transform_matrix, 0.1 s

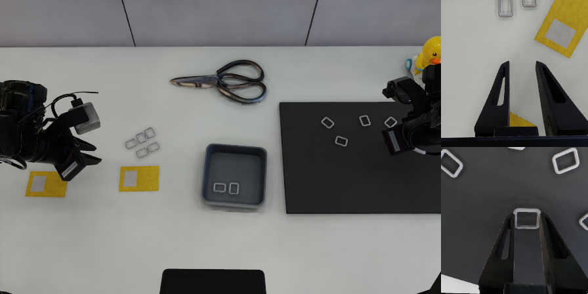R 384 -344 56, 30 12 -95, 36 -93 -1, 24. L 335 247 67, 27 -46 -85, -86 -51 0, 26. Camera -14 -11 855, 42 1 -91, 2 -100 0
right matrix: 0.884 0.362 0.296 0.384 0.340 -0.932 0.123 -0.344 0.321 -0.008 -0.947 0.056; gripper: 0.024
left matrix: 0.432 -0.861 0.268 0.335 -0.729 -0.508 -0.458 0.247 0.531 0.002 -0.847 0.067; gripper: 0.026

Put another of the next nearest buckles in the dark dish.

right matrix: 0.790 0.549 0.273 0.368 0.517 -0.836 0.185 -0.291 0.330 -0.005 -0.944 0.064; gripper: 0.000
left matrix: 0.431 -0.861 0.268 0.335 -0.729 -0.508 -0.458 0.247 0.531 0.002 -0.847 0.067
